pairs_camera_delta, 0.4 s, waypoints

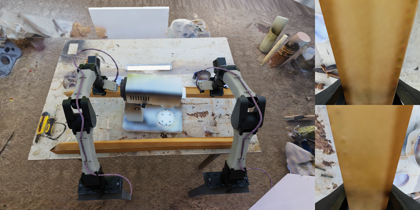R 319 -74 1037, 2 32 95, 2 -95 32, 43. L -315 -85 1047, 1 32 95, -2 95 -32, 51. Camera 976, 1 -49 -87

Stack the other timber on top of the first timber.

R: position x=-2 y=-40 z=-47 rotation rx=+10.0 ry=-0.3 rz=-0.1 grip=-43 | L: position x=+0 y=-40 z=-51 rotation rx=+9.5 ry=+0.1 rz=+0.4 grip=-41
